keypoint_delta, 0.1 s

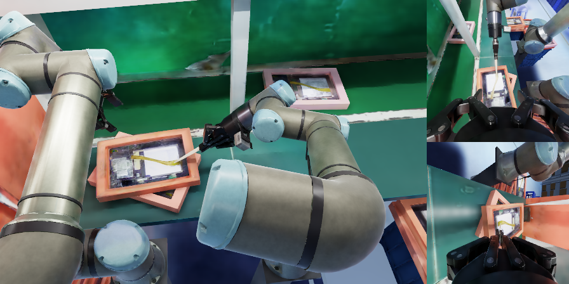R -34 798 571, -72 69 -7, -69 -72 -7, 4. L -261 628 546, 45 89 2, 4 0 -100, 87. Camera 942, 0 80 59, 100 0 0

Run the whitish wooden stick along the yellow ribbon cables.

R513501506497497496503503496 L500500500500500495500500504
